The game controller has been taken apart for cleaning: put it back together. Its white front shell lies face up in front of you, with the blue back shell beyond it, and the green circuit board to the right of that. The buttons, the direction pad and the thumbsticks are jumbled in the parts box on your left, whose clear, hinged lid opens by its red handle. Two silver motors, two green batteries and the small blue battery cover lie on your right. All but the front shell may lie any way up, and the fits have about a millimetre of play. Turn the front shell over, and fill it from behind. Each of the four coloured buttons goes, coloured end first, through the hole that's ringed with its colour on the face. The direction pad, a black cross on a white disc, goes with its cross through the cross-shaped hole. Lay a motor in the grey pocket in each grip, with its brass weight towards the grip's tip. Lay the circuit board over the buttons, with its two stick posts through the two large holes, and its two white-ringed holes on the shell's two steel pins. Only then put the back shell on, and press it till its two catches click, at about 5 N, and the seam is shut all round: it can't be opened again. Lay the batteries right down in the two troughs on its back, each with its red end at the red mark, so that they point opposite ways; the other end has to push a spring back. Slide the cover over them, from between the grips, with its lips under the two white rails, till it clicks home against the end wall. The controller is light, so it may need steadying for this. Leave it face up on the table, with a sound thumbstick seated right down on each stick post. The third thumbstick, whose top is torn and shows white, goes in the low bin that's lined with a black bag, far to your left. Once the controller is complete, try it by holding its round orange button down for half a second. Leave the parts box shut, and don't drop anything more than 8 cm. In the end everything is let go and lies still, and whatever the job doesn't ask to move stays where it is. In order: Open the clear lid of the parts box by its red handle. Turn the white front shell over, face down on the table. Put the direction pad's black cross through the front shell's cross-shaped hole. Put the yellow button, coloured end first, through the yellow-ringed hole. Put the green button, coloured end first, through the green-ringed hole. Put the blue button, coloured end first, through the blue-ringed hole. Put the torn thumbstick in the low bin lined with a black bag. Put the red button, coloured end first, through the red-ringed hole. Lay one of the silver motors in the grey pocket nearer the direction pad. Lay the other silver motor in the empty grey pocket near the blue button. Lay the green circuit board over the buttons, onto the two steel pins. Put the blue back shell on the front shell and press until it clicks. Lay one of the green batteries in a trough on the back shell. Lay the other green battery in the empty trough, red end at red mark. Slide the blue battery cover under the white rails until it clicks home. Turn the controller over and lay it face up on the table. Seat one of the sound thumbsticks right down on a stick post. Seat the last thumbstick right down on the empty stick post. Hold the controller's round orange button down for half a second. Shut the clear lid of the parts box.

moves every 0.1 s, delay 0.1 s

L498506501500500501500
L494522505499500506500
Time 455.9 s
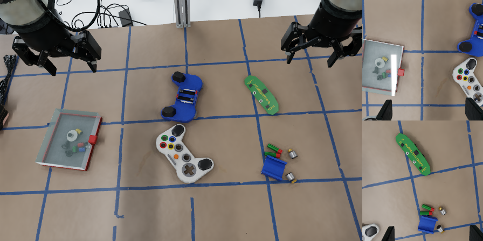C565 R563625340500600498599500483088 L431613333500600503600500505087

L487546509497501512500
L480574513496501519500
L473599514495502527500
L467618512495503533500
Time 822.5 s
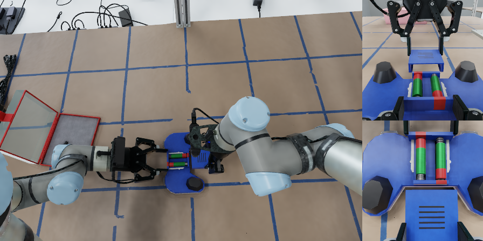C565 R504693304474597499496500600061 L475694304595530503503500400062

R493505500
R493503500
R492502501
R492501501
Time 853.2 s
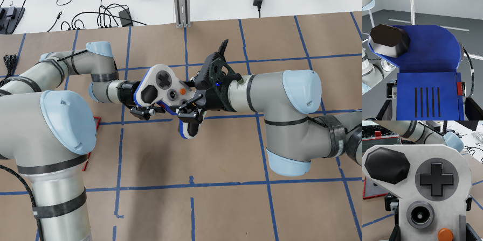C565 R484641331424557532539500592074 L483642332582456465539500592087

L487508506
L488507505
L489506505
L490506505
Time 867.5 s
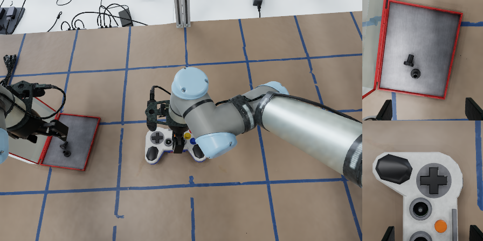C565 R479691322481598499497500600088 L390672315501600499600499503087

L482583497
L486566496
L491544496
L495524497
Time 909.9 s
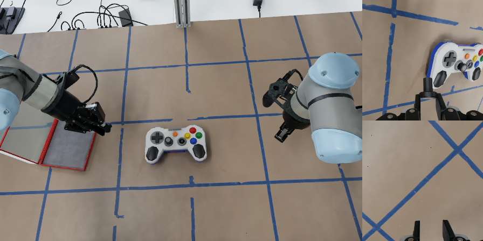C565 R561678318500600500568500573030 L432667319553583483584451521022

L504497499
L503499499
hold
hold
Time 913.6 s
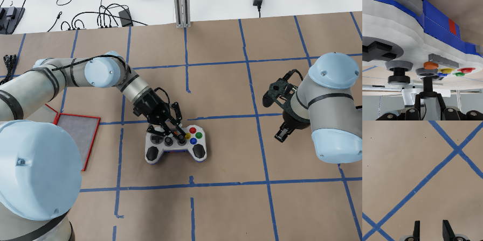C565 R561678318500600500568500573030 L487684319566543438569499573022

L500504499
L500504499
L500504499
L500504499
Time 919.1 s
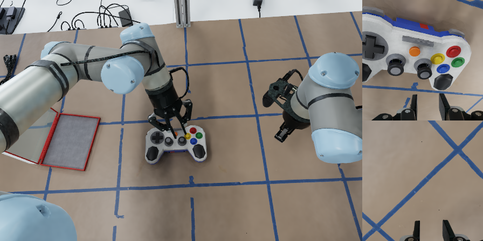C565 R561678318500600500568500573030 L485678319527583452594489533030

L492521505521513508500
L490523509528516511500
L488522513533518513500
L488518515535518513500
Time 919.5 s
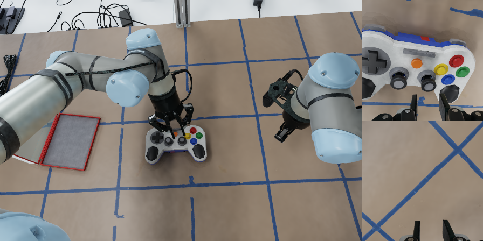C565 R561678318500600500568500573030 L484683320518591463597490523030

L489511516535516513500
L491505515531514511500
L493501512524510509500
L495499508516506506500
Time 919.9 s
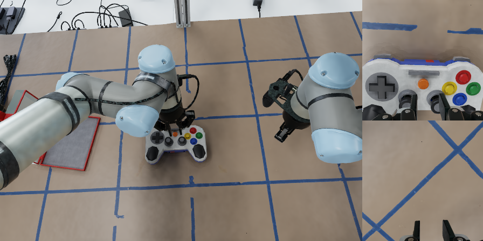C565 R561678318500600500568500573030 L481686324505599489600496507030

L497499504510504504500
L498500502505502502500
hold
hold
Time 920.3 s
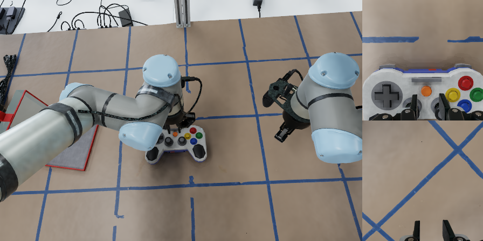C565 R561678318500600500568500573030 L480686326500600499600500503030

hold
hold
hold
hold
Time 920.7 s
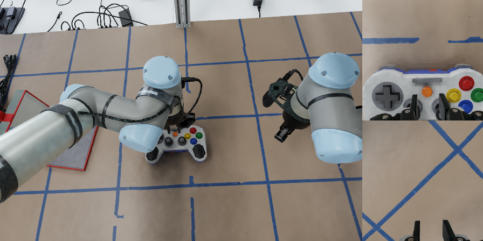C565 R561678318500600500568500573030 L480686326500600500600500502030

hold
L500503500500500500470
L500505500500500500470
L500505500500500500470
L500508500
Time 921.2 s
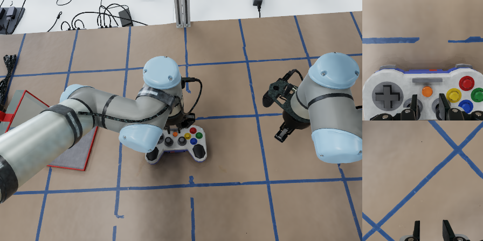C565 R561678318500600500568500573030 L480686326500600500600500502023

L500509500500500500483
L500510500
L500510500
L500510500
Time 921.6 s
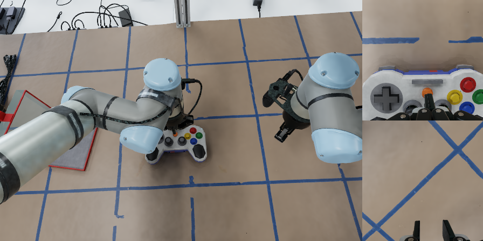C565 R561678318500600500568500573030 L480688326500600500600500502000

L500510500
L500509499
L500508499
L500508499
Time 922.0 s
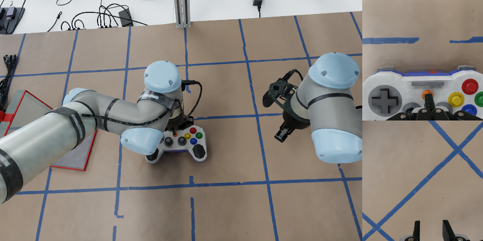C565 R561678318500600500568500573030 L480689326500600500600500502000

L500507500
L500506500
L500506500
L500506500
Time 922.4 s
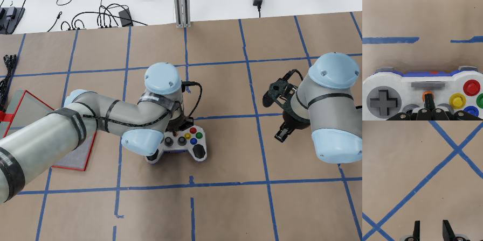C565 R561678318500600500568500573030 L480691326500600500600500502000

L500506500
L500506500
L500506500
L500506500
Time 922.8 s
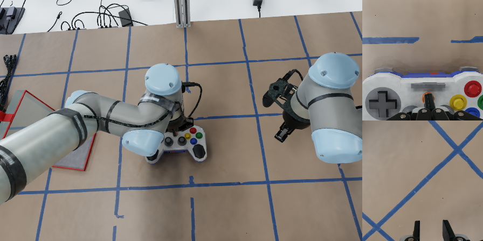C565 R561678318500600500568500573030 L480692326500600500600500502000

L500506500
L500506500
L500505500
L500504500
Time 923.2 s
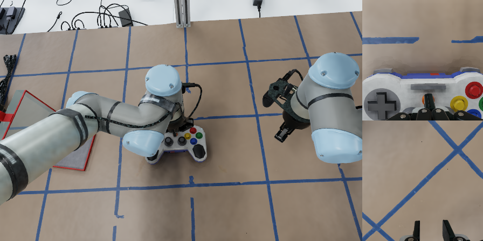C565 R561678318500600500568500573030 L480693326500600500600500502000

L500503500
L500503499
L500502499
hold
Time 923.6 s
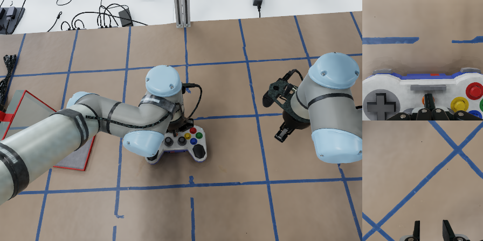C565 R561678318500600500568500573030 L480693326500600500600500502000

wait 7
L500495500
L500489500
L500483499
L500478500
L501478501
L501483502
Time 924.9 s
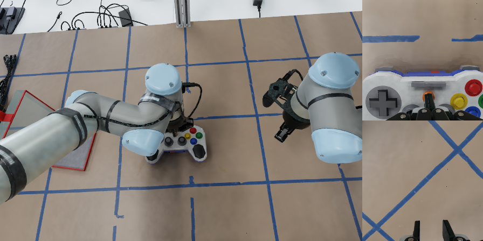C565 R561678318500600500568500573030 L480691325500600499600500502000

L501488502
L501492502
L500494501
L500495501
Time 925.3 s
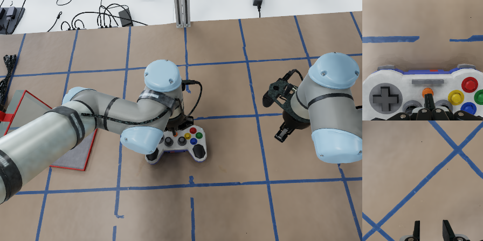C565 R561678318500600500568500573030 L480688325500600499600500502000

L500496501
L500497501
hold
hold
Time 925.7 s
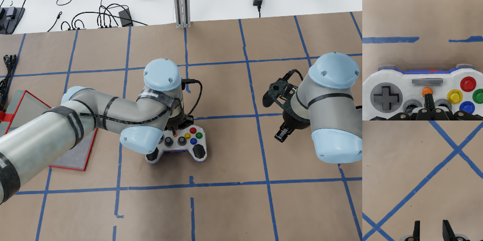C565 R561678318500600500568500573030 L480687326500600500600500502000

hold
hold
hold
L500495500500500500540
L500489500500500500540
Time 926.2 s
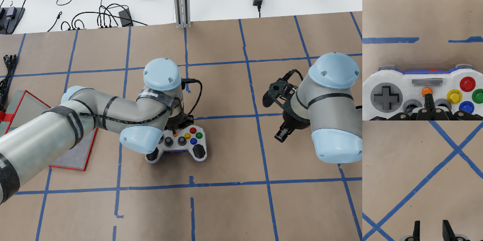C565 R561678318500600500568500573030 L480687326500600500600500502000

L500483500499500500540
L500482500500500500540
L500486500500500500532
L500491500500500500518
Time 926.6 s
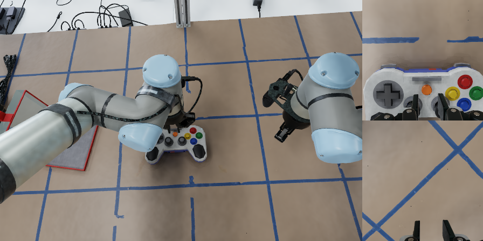C565 R561678318500600500568500573030 L480684326500600500600500502034

L500495500500500500505
L500498500500500500505
hold
hold
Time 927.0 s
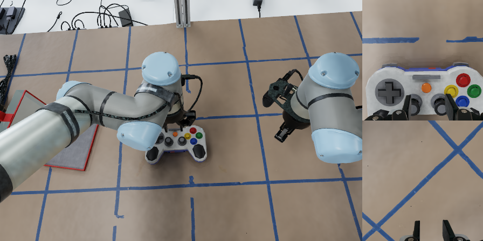C565 R561678318500600500568500573030 L480682326500600500600500502045

hold
L499499501500499500500
L495499503499496500500
L488498507498491500500
L480496512496485500500
L471495517495478501500
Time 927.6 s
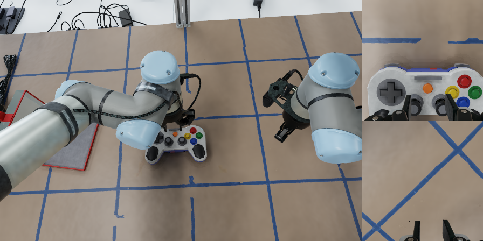C565 R561678318500600500568500573030 L479682326500600499600500505045

L462493521493471501500
L453492524492464501500
L445490527490458502500
L437488528489453502500
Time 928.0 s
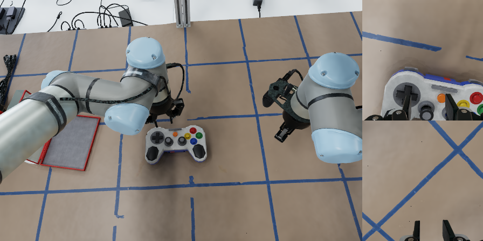C565 R561678318500600500568500573030 L471680331500600494596501528045

L430486528487448503500
L423483527486444504500
L417481525485440504500
L413478522484438505500
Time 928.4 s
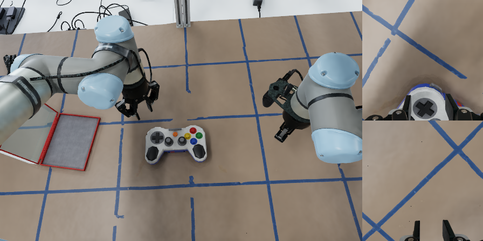C565 R561678318500600500568500573030 L454676338503599485576508564045

L409475519483435506500
L406473515481434506500
L404471511480432507500
L403469506479432507500
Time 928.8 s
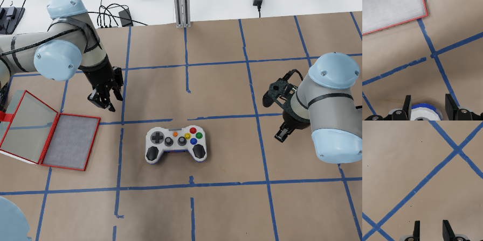C565 R561678318500600500568500573030 L433670343509596475533521592045

L404467501478432508500
L405466497477433508500
L408465492477434508500
L411465489476436508500
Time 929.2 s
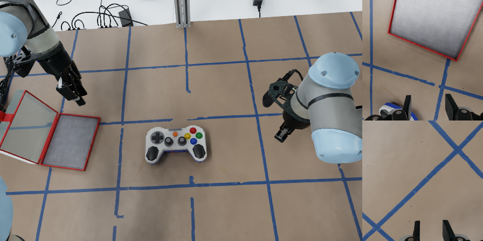C565 R561678318500600500568500573030 L410662343521592466477538590045

L416465486476438507500
L421465483476441507500
L426466482476445506500
L432467481477449505500
